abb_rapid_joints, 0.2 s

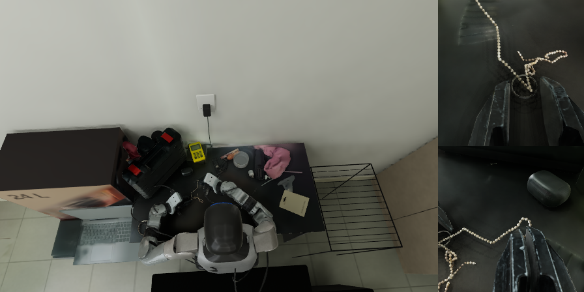R joints -36 -10 37 2 19 33 21, 301 104 51, 38 83 -40, 91 -42 -1, 1. L joints 5 59 -11 6 -35 -12 -54, 231 166 16, 43 -80 -42, -88 -48 1, 20. Camera -84 9 1178, 46 -1 -89, -5 -100 -2
T_ROB_R: MoveAbsJ [-36.3,-10.3,37.4,1.6,18.8,32.7,20.8], vmax, fine, tool0;
T_ROB_R: g_MoveTo 0.9;
T_ROB_L: MoveAbsJ [5.5,58.8,-10.9,5.5,-34.7,-12.4,-54.2], vmax, fine, tool0;
T_ROB_L: g_MoveTo 20.1;

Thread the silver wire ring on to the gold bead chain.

T_ROB_R: MoveAbsJ [-38.4,-9.5,37.2,7.5,18.0,31.0,21.7], vmax, fine, tool0;
T_ROB_R: g_MoveTo 0.0;
T_ROB_L: g_MoveTo 17.9;
